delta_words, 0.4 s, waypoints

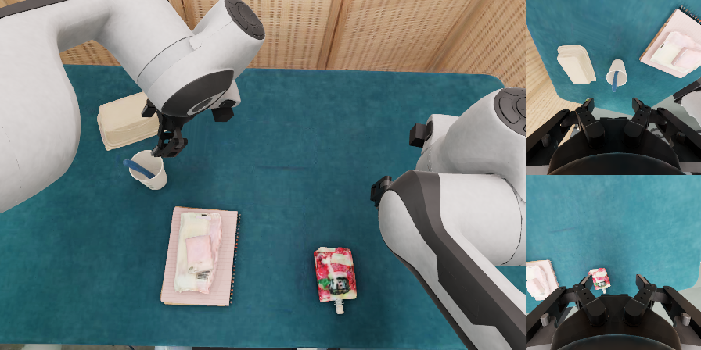R 262 640 189, 0 100 0, 98 0 -19, 85. L -203 644 340, -57 82 -8, 29 11 -95, 75. Camera 865, 1 93 37, 100 -1 0

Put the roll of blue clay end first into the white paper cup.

R right 0 tipaway 0 L right 1 up 1 near 3 tipnear 3 ccw 1 tipright 1 open 10
